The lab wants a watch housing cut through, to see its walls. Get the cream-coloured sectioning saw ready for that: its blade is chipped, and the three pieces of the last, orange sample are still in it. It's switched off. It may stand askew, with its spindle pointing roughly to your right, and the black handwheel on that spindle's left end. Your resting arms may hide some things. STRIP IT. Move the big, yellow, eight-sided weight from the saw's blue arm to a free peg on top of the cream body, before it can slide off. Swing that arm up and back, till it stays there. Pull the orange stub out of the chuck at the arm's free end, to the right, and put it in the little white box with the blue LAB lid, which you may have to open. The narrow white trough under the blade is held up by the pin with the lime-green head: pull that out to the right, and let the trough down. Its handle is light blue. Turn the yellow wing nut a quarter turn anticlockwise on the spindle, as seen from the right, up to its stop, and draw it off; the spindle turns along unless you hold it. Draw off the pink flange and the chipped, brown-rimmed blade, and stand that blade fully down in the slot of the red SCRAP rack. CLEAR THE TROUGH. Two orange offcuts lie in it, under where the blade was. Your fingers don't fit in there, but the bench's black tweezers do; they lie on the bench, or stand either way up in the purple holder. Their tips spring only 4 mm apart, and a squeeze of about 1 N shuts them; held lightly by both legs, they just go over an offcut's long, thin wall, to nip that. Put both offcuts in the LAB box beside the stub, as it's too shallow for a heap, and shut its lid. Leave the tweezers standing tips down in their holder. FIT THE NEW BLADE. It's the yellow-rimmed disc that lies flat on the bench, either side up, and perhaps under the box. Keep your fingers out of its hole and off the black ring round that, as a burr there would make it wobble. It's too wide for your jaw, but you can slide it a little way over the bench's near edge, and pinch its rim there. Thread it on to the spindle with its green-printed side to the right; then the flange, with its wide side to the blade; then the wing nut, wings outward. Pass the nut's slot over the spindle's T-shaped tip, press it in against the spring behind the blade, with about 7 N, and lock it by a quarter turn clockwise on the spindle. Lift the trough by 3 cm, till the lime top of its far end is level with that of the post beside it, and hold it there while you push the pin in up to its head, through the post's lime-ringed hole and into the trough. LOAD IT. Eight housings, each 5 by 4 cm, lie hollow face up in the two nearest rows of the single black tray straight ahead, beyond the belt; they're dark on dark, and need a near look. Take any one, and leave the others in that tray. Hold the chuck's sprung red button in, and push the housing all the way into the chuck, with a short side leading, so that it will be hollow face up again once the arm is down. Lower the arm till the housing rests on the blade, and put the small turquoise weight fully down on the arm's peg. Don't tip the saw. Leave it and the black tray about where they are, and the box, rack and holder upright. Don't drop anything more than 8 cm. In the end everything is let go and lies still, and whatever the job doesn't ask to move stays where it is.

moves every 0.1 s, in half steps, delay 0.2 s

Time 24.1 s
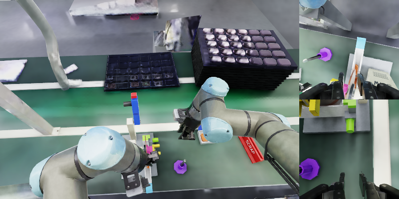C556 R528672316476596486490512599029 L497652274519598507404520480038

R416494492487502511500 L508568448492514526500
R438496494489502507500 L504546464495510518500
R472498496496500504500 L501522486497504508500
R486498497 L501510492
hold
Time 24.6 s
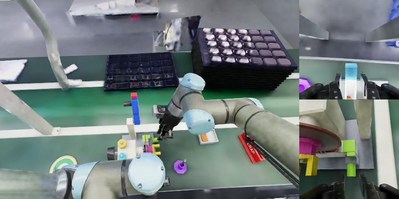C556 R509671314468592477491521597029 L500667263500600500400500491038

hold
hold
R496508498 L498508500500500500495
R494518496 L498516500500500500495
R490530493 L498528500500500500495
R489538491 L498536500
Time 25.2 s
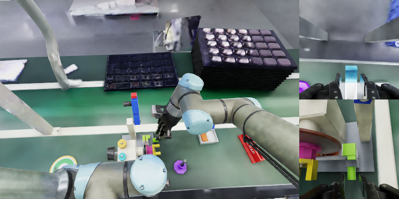C556 R508672313468592478490520597029 L500668263501600500400501491033

R489536491 L500534500
R491530491 L500528500
R494516494 L500516500
R496508496 L498508500
R500502498498502500472 L498500500500500500467
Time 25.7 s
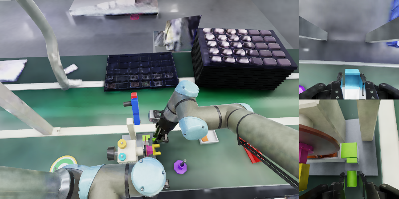C556 R506678312468592478490520597029 L500674263501600500400501491033

R500502500498502500472 L498500500500500500467
R500502500498500500474 L498500500500500502468
R500500500500500500482 L502500500500500500474
R500500500500500500482 L502498500500500500474
R500500500500500500482 L502498500500500500474
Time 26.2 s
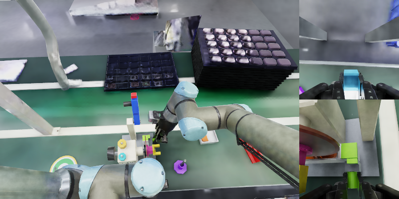C556 R506679312467592477491521597019 L499674263500600500400500491026

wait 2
R500498500
R504498500
R508498501
R510498501
R510498501
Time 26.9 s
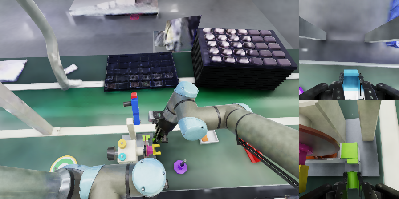C556 R506678312467592477491521597019 L499674263500600500400500491026

R506498500
R504500500
hold
hold
hold
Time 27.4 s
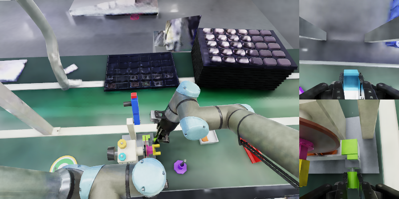C556 R508678312467592477491521597019 L499674263500600500400500491026

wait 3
R510500501 L502498500
R518500501
R528500502
R530500502
R534500502 L502506500
R536500504 L502514500
R546504503508500495490 L502524500
R556508504519500491490 L502528500
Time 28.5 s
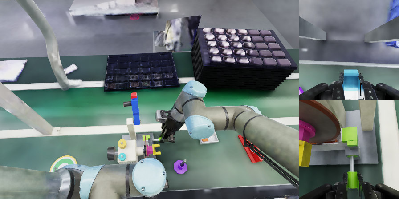C556 R515678312467592477491521597019 L499675263499600500400499491026

R564516502531498484490 L502528500
R566522505537498483490 L502526500
R544538503527498486490 L502514500500500498514
R524550502515500493490 L502506500500500498512
R506544502 L502498500500500498512
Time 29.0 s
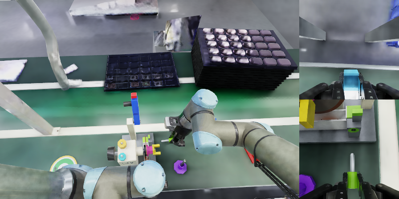C556 R528684313478597497491501600019 L499681263500600500400500491029

R502532500 L500500500500500500506
R500512502
R500506500
R500500500 L498490500
L498482500
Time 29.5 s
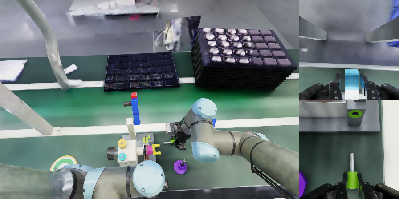C556 R529689313478598498491500600019 L500681263500600500400500491038

L500460500
L502450500
L502450500
L502464500
L500482500
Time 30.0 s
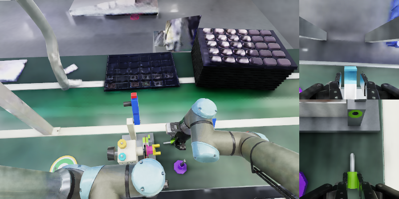C556 R529689313478598498491500600019 L499673263500600500400500491038

L502492500
hold
hold
hold
R500500500500500500514 L494488502498496500500
R500500500500500500510 L488478505496490500500
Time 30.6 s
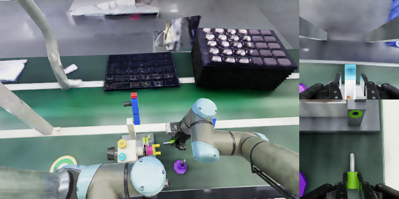C556 R529689313478598498491500600019 L499671263500600500400500491038

R502490500500500500510 L471452514488478497500
R504478500 L459434519484470495500
R504454498 L442418526478458493500
R502440494 L436416530477450490500
R483426481 L436426534475444488528
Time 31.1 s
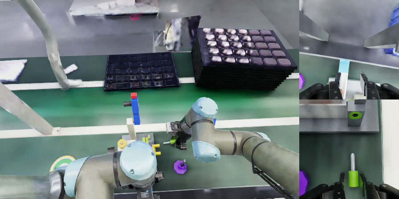C556 R529686313478598498491501600029 L492661266503600492403501474038

R468424472500500502500 L440436532475442486528
R447408456 L440448534475438482527
R441396452500500504500 L437450538473434478515
R439396450 L437462542476430474500
R445406454500500504500 L441470544476430472500
